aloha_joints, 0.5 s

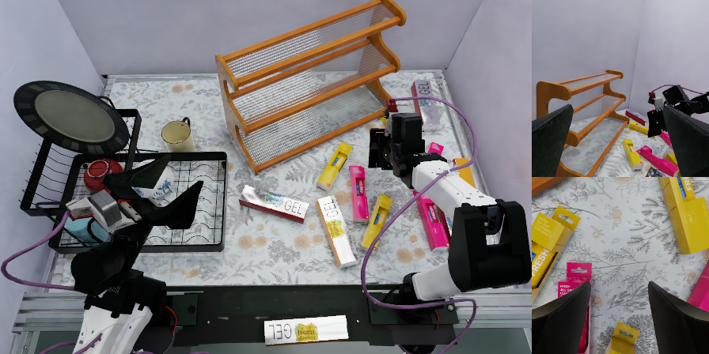R joints 6 83 48 -8 5 5, 376 -278 86, 73 -2 -68, -2 -100 2, 59. L joints -17 9 18 28 18 -23, 168 187 362, 64 -51 58, -69 -71 13, 91. Camera -183 23 941, 50 1 -86, -1 -100 -2
[-0.303, 0.149, 0.315, 0.485, 0.318, -0.394, 1.00, 0.107, 1.447, 0.832, -0.135, 0.094, 0.080, 0.65]

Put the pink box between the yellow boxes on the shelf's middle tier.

[-0.303, 0.149, 0.315, 0.485, 0.318, -0.394, 1.00, 0.321, 1.253, 0.643, -0.099, 0.289, 0.242, 0.64]
